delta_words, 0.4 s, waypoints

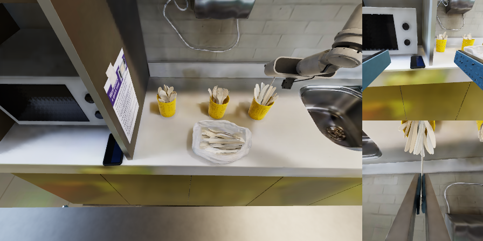R 367 402 542, 14 67 73, -99 1 17, 2. L -282 546 97, 8 -1 100, 100 0 -8, 94. Base. Head 0 52. Camera 681, 0 78 62, 100 0 0

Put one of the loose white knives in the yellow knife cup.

R right 5 down 3 tipright 1 close 2 L right 0 tipaway 0 B500500500
